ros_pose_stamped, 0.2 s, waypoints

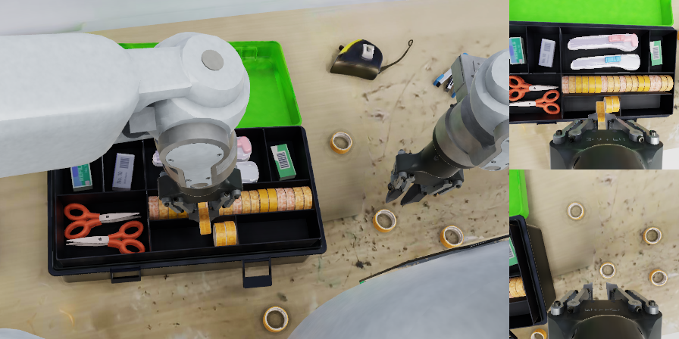R 281 -226 103, 1 7 -100, -31 -95 -7, 21. L 293 60 161, -2 -13 -99, -14 -98 13, 12. Camera 26 194 932, 37 -25 -90, -26 -95 16
right_pose: {position: {x: 0.2807, y: -0.2258, z: 0.1030}, orientation: {x: -0.987, y: 0.159, z: -0.001, w: 0.037}}
right_gripper: {position: 0.0210}
left_pose: {position: {x: 0.2926, y: 0.0602, z: 0.1607}, orientation: {x: 0.995, y: -0.069, z: -0.003, w: 0.065}}
left_gripper: {position: 0.0124}

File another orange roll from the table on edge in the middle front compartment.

right_pose: {position: {x: 0.2755, y: -0.2483, z: 0.0706}, orientation: {x: -0.984, y: 0.178, z: -0.001, w: 0.000}}
right_gripper: {position: 0.0216}
left_pose: {position: {x: 0.2927, y: 0.0641, z: 0.1528}, orientation: {x: 0.996, y: -0.070, z: -0.005, w: 0.058}}
left_gripper: {position: 0.0000}
